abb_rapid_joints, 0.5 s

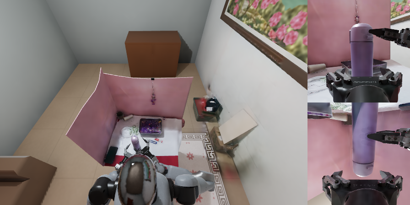R joints -50 50 -49 116 -164 -19 -34, 375 93 200, 71 67 21, -69 73 0, 100. L joints 113 -67 -27 -118 -14 -18 11, 373 130 106, 89 -45 0, -45 -89 0, 95. Camera -83 -60 1251, 66 1 -75, 1 -100 -1
T_ROB_R: MoveAbsJ [-49.7,50.3,-48.8,116.0,-163.6,-19.2,-33.6], vmax, fine, tool0;
T_ROB_R: g_MoveTo 99.7;
T_ROB_L: MoveAbsJ [112.6,-67.3,-27.4,-117.7,-14.1,-18.3,10.9], vmax, fine, tool0;
T_ROB_L: g_MoveTo 94.9;

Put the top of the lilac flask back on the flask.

T_ROB_R: MoveAbsJ [-48.2,33.5,-49.2,121.3,-156.6,-31.0,-22.7], vmax, fine, tool0;
T_ROB_R: g_MoveTo 100.7;
T_ROB_L: MoveAbsJ [122.8,-63.9,-32.7,-119.7,-18.3,-25.4,14.2], vmax, fine, tool0;
T_ROB_L: g_MoveTo 95.0;
